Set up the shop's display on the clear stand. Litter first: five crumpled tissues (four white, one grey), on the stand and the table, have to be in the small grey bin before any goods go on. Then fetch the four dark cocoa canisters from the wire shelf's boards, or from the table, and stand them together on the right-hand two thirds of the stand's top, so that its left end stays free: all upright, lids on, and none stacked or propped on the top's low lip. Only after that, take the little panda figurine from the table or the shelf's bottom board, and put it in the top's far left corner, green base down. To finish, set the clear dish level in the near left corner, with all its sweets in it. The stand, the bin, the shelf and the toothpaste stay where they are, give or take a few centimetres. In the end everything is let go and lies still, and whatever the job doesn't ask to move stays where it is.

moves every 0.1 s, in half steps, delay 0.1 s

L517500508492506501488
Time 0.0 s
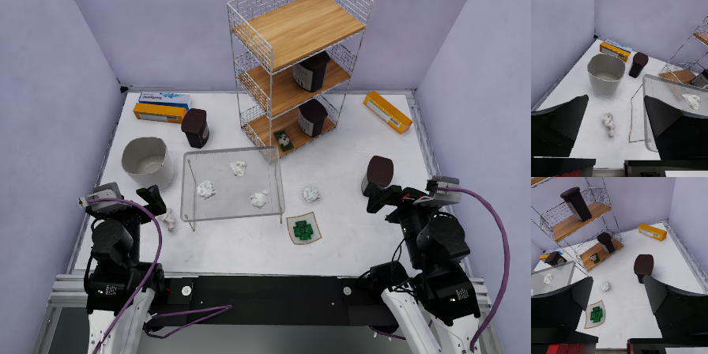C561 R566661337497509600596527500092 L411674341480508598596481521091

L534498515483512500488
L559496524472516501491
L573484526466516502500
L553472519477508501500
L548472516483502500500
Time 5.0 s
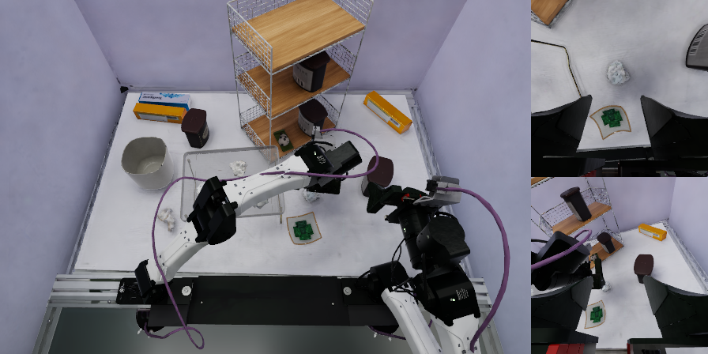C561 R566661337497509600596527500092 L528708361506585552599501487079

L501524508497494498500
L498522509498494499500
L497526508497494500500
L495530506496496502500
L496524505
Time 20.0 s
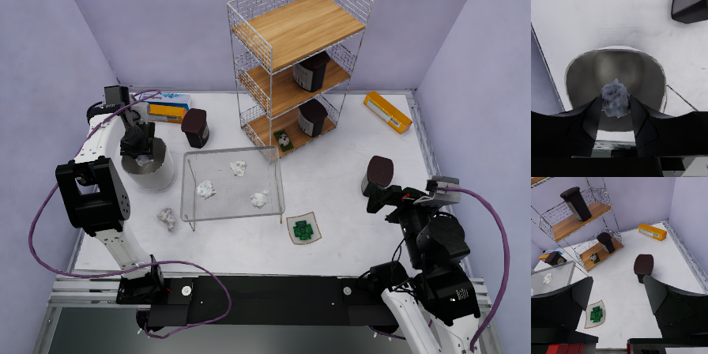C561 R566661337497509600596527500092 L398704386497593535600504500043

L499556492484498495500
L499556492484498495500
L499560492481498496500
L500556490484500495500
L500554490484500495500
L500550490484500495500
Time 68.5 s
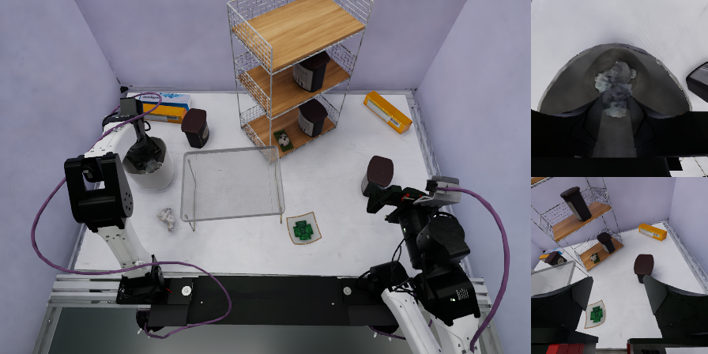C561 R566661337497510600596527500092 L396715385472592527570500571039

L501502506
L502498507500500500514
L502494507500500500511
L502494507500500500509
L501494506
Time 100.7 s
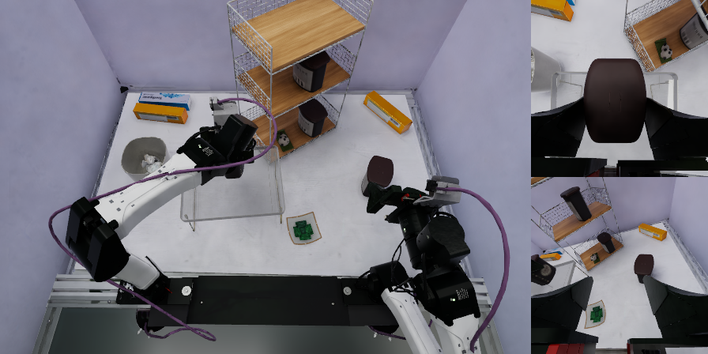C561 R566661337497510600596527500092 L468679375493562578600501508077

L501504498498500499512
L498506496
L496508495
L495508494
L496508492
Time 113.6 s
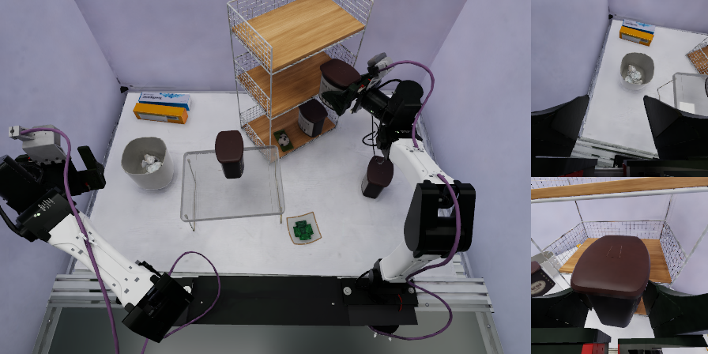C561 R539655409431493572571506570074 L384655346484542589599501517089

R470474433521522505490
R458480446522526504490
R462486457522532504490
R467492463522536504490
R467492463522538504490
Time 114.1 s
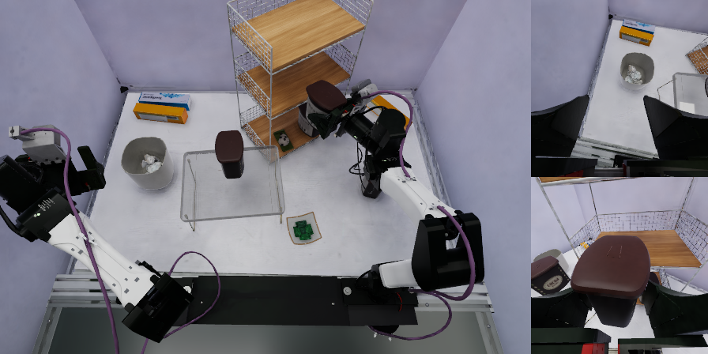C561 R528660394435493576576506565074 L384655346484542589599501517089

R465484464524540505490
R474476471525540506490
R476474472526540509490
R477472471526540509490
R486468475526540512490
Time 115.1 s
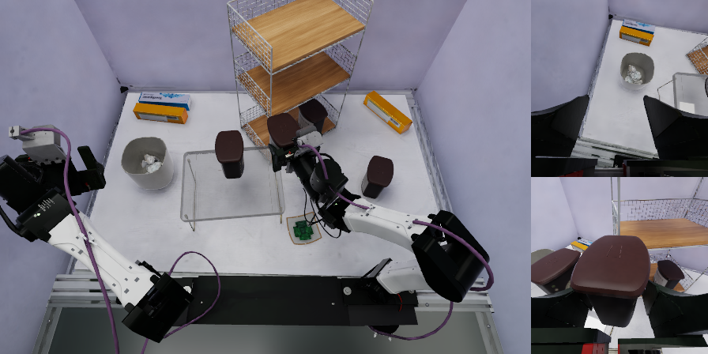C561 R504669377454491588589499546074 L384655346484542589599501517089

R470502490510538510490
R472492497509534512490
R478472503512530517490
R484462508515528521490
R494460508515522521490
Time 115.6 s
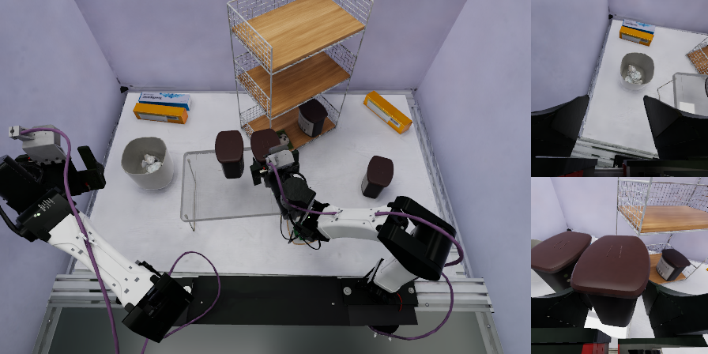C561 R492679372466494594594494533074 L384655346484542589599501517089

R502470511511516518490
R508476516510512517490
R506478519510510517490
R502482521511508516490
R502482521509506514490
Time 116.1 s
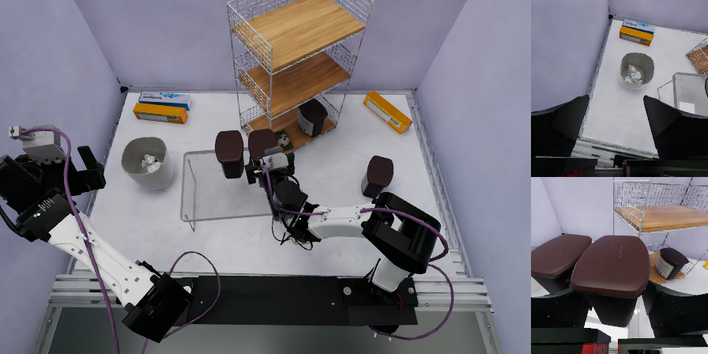C561 R491680373472492596596495528074 L384655346484542589599501517089

R505480521509506514490
R506476522511506516490
R505474521510506517490
R505472516511504516490
R505470514509504514490
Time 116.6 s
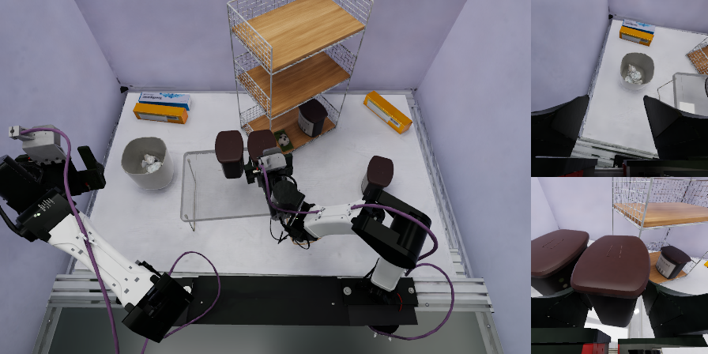C561 R490683374473492596596495526074 L384655346484542589599501517089

R506466512511504516490
R507466510509504514490
R507468510509504514490
R507468510509504514490
R507470510508504513490
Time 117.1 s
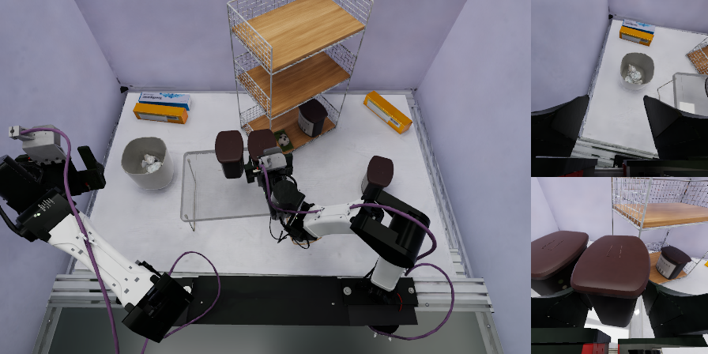C561 R490683375474491596596496526074 L384655346484542589599501517089

R504476508507502510490
R502486504505502506490
R500494500
hold
hold
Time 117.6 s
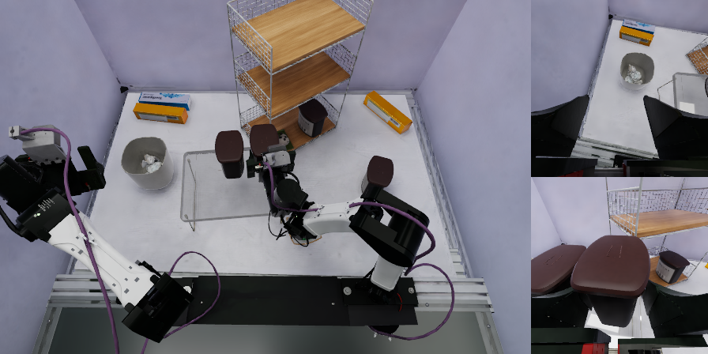C561 R491679376476486596597501524074 L384655346484542589599501517089

R498504499
R498504499
R497504498
R497502498
R497502498
R498504499
R498504499
R497512498
R495522496
R495530496
R497530498
R500522497
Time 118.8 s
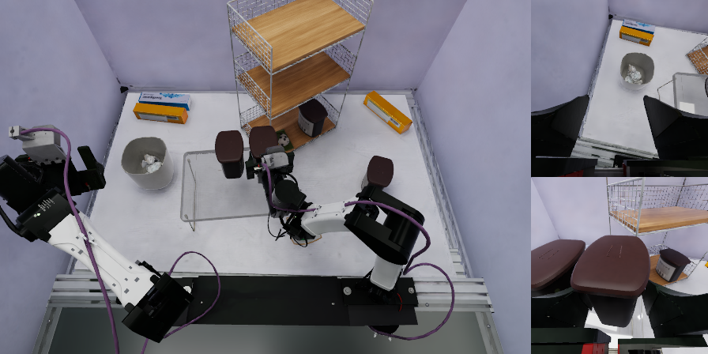C561 R490682377476487596597499524074 L384655346484542589599501517089

R502516497
R505514496
R507514500
R508514503
R508514506
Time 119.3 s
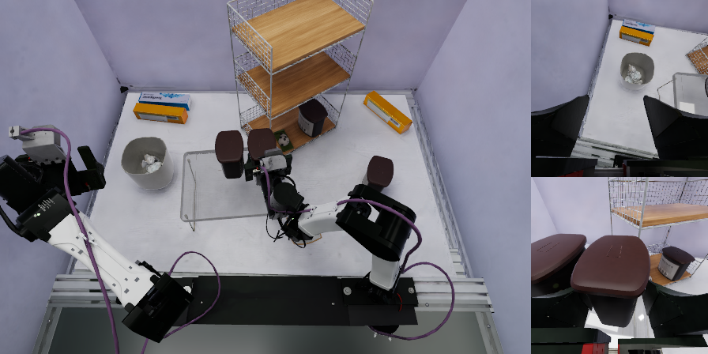C561 R489684377476486596597500524074 L384655346484542589599501517089

R508514506
R508514506
R508514506
R508514506
R506514505
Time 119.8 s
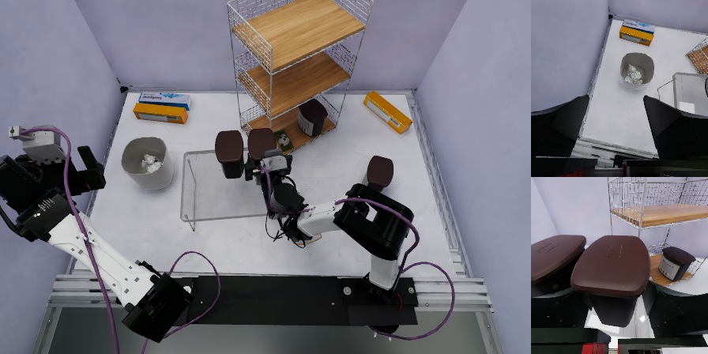C561 R489684377476485596597501524074 L384655346484542589599501517089

R506514505
R504514501
R501514498495500496514
R501514498495500496513
R503514500495500496512
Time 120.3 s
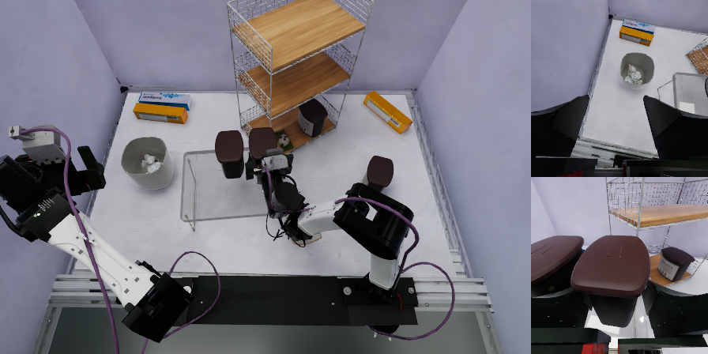C561 R490684378477484596597501524079 L384655346484542589599501517089

R501512498
R500512497
R501512496
R501512496
R501510496
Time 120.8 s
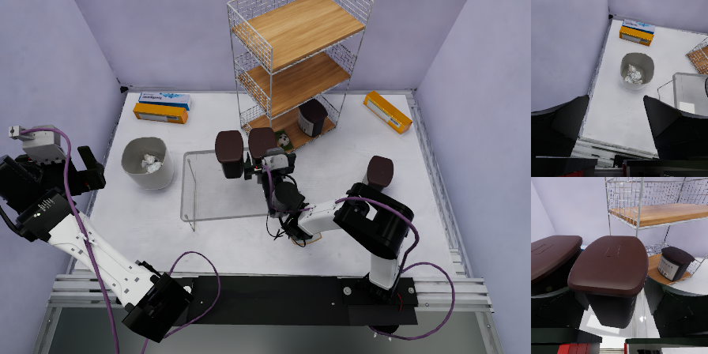C561 R490685378477485596597501524086 L384655346484542589599501517089

R500504497
hold
R500496497
R500494497
R500492497
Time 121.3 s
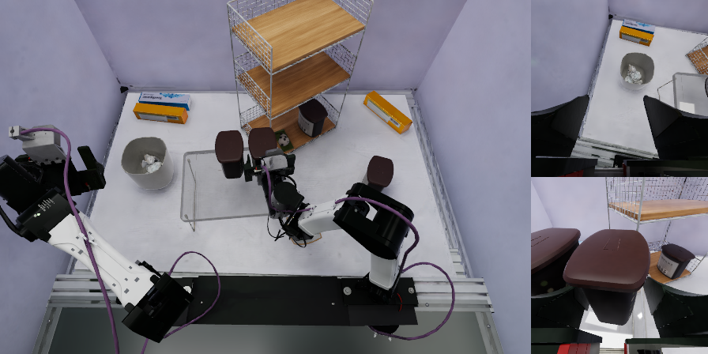C561 R490687378476488596597499524086 L384655346484542589599501517089

R500492497
R500492497
R500494500
R502494501
R502494501
R502494501
R502494501
R506492489
R507492478
R509490462
R513490452
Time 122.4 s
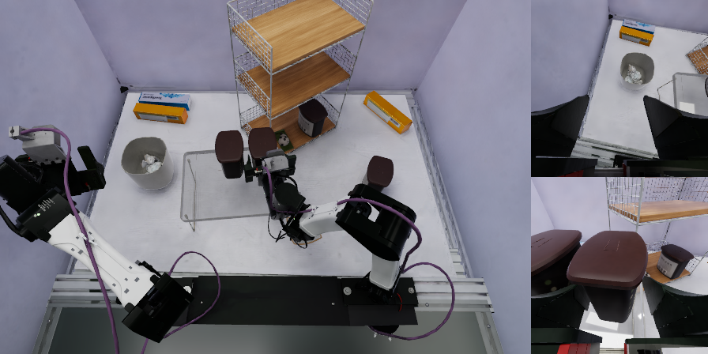C561 R491686377476487596597500524086 L384655346484542589599501517089

R515488439
R523486432
R536480427498504499506
R548476429495506496506
R542482454495508496505
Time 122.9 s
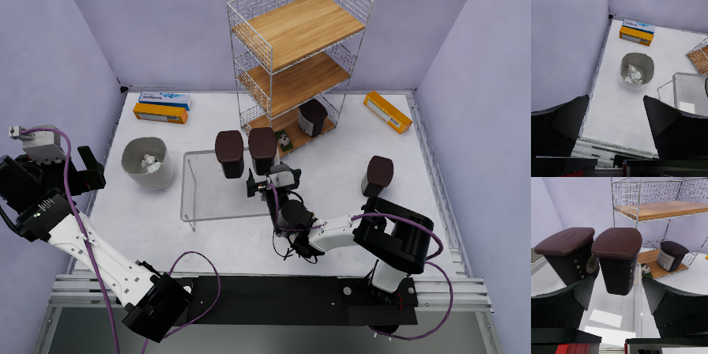C561 R493682363474487596596502527089 L384655346484542589599501517089

R557498470492512491500
R567522480485514486500
R586542489480516480500
R592536496479518485500
R588538506480518487500
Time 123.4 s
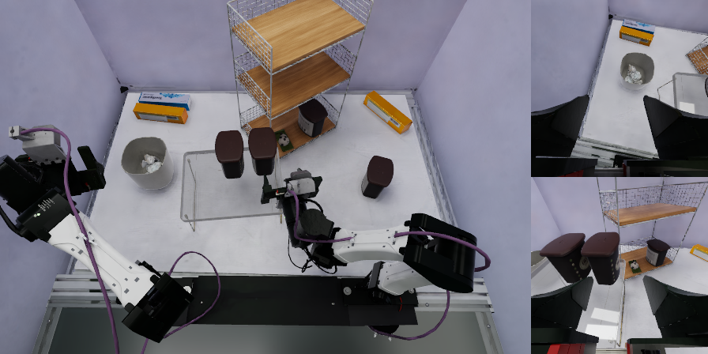C561 R505676356479489597597506522091 L384655346484542589599501517089

R591554515479520485500
R592566516478518483500
R591568515476518482500
R590570512476518485500
R584574508475516487500
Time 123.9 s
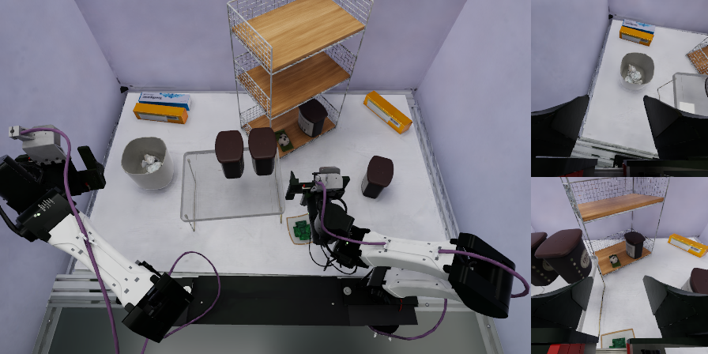C561 R523679358492498600599507508091 L384655346484542589599501517089

R581582505474514485500
R578588503472514487500
R577588500472514487500
R576588499473514490500
R576588494471514489500
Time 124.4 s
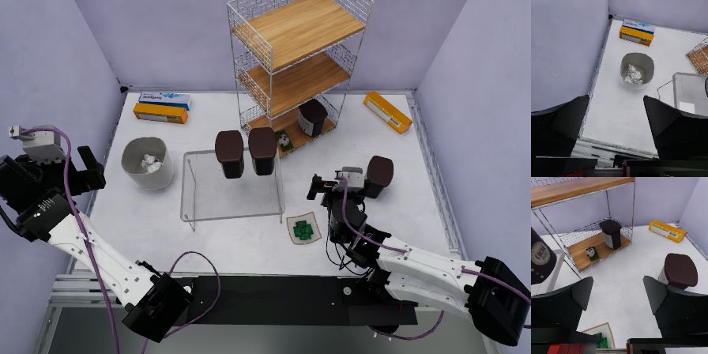C561 R540688359504508600600505495091 L384655346484542589599501517089

R576586492472514491500
R576584489470514493500
R578586486469514495500
R578584483469516495500
R571582481471514496500
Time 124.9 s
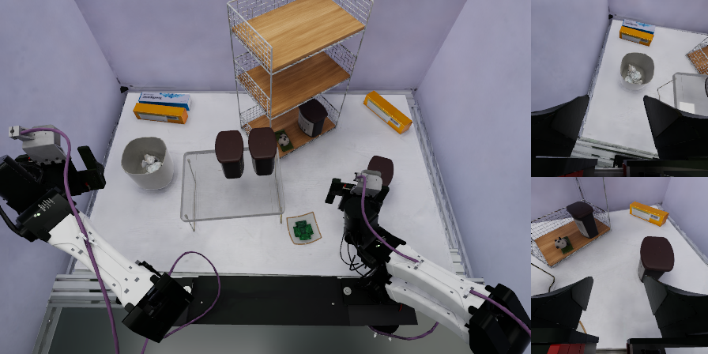C561 R556698358516519597598504483091 L384655346484542589599501517089

R549570484474508495500
R541562485475506497500
R536552489478506499500
R536548489480506500500
R532544491480506500500
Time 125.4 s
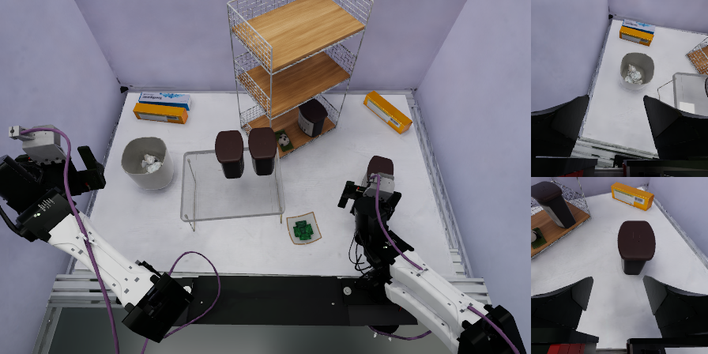C561 R566706356524528593597502474091 L384655346484542589599501517089

R524542491483504500500
R520538493484502498500
R518536493484502498500
R518534493486502499500
R518532493487502498500
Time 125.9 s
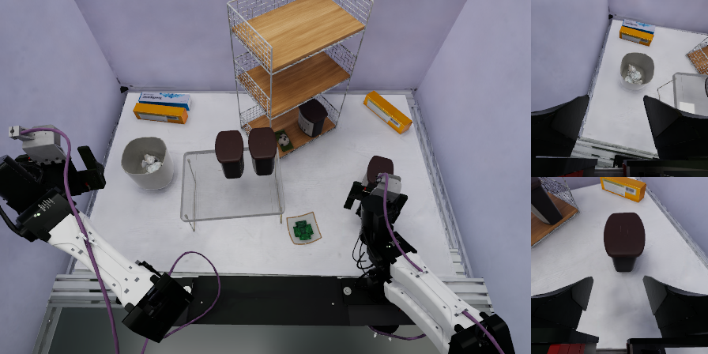C561 R571709355528533590595503470091 L384655346484542589599501517089

R518532493487502498500
R513528492487500498500
R508524493488500496500
R504520495488498496500
R504520495491498496500
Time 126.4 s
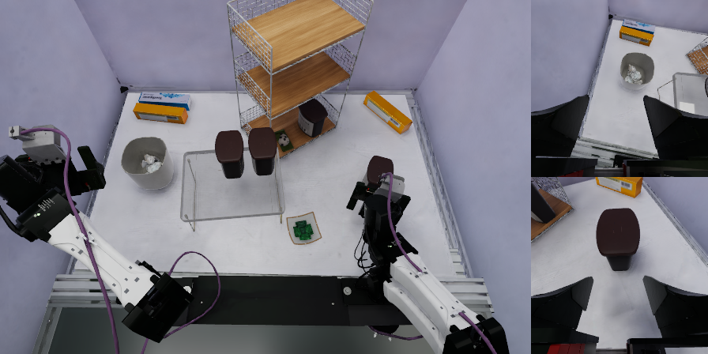C561 R573711355529535589595503468091 L384655346484542589599501517089

R502518497491498496500
R504518495491500496500
R505516496492500497500
R504510498495500496500
R502508497
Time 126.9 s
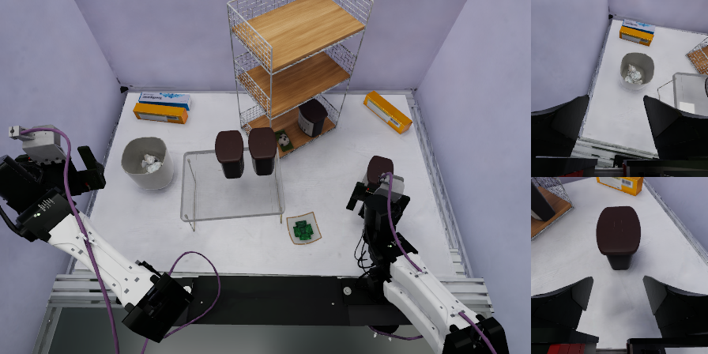C561 R573712355528536589595503469091 L384655346484542589599501517089

R501506498
hold
hold
hold
hold
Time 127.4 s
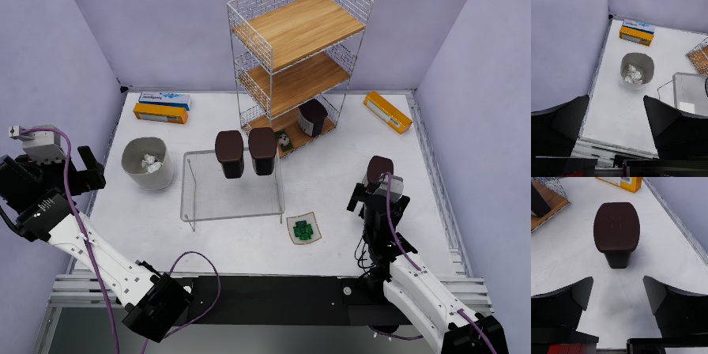C561 R574713354529537588595501469091 L384655346484542589599501517089

hold
R504504515
R509510529
R516518552
R519516571506500502500
R514504585512498504500
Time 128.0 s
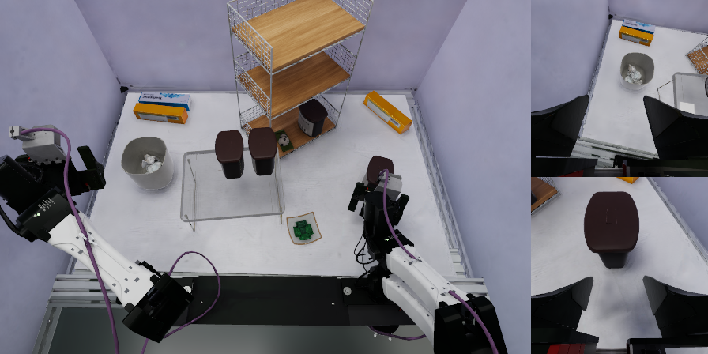C561 R576719356531543585594497467091 L384655346484542589599501517089

R509486589521496505500
R504464592528494506500
R500442587535494506500
R499444579531496505500
R500452567525496503500
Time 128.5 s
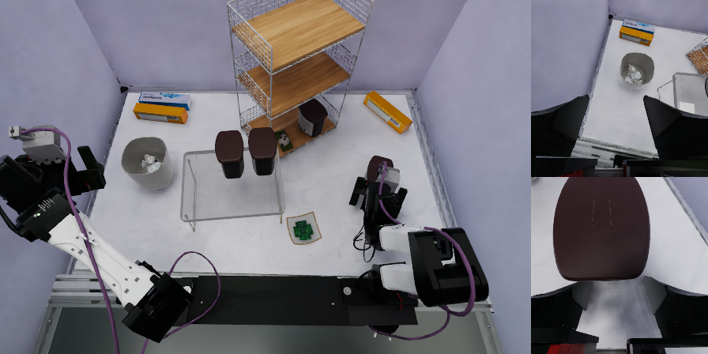C561 R580727364531547583594496467091 L384655346484542589599500517089

R502462561520498503500
R504466555519498501500
R503470550518498503500
R502466544516498502500
R503466547516498502500
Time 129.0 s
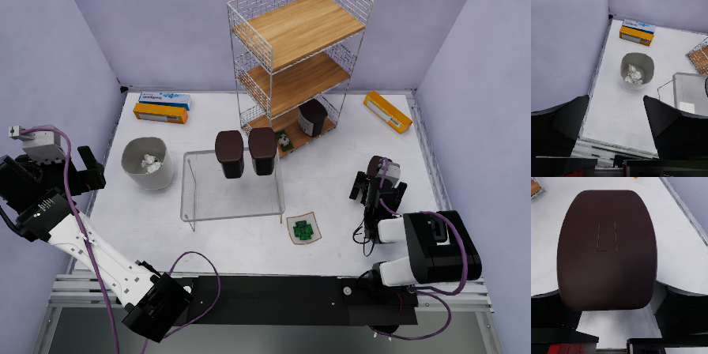C561 R580727370530544584595497468091 L384655346484542589599500517089

R503466547516500502500
R503470542516500502500
R503470537514500501500
R502468531514500501500
R502466531514500501500
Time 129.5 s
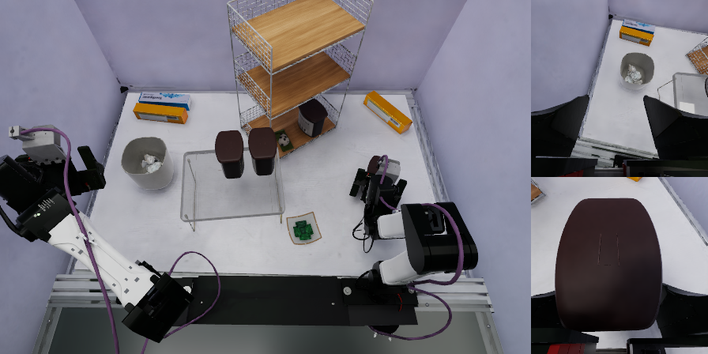C561 R581727372530543585595498468091 L384655346484542589599500517089

R501468528514500501500
R501468528513500502500
R501472526512500501500
R501482516509500502500
R500492507
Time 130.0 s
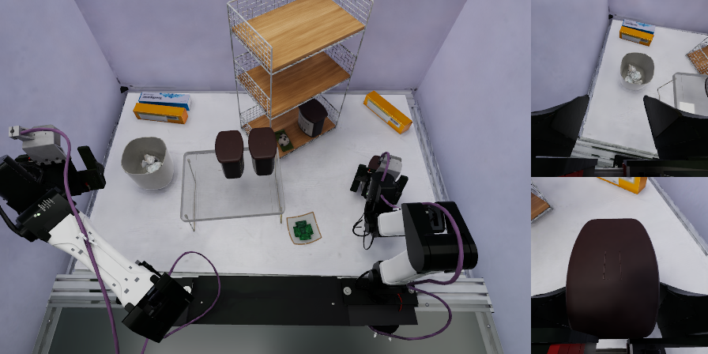C561 R581723376530539587595500468091 L384655346484542589599500517089

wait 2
R500504497
R500504497
R500504497
R500504497
R500504497
R500504497
R500504497
R500504497
R500504497497500500460
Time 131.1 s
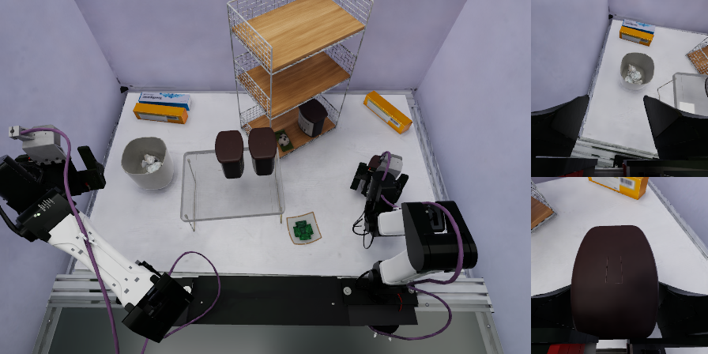C561 R581722377530537588595501468091 L384655346484542589599500517089

R501504496497500500460
R500504497497500500460
R500504497497500500460
R500502497497500500460
R500502497497500500460
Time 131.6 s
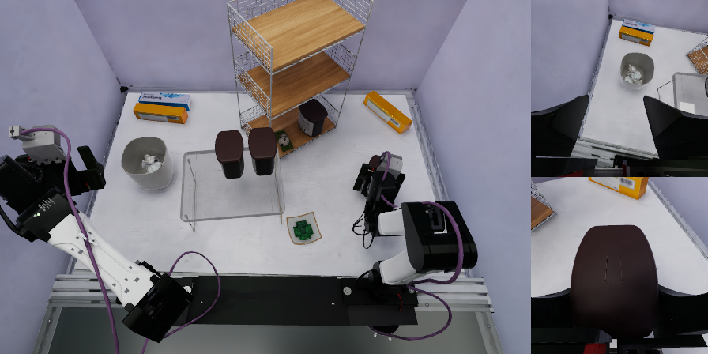C561 R581722377530537588595501468073 L384655346484542589599500517089

R500496497
R500486497
R500476497
R501466498
R500456503
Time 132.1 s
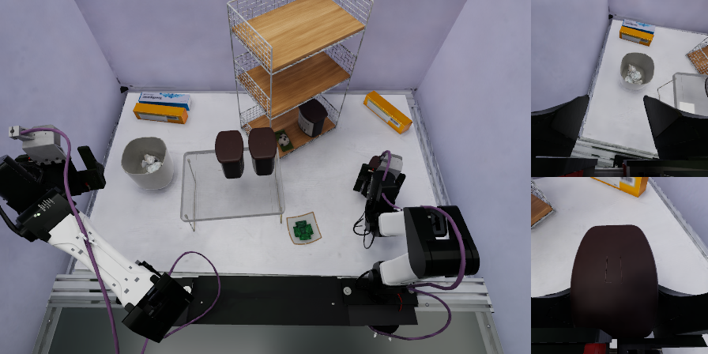C561 R581722375529540587595500468073 L384655346484542589599500517089

R498444509506500499490
R488432513510500500490
R475418517514498501490
R449404515517496500490
R429394512519496501490
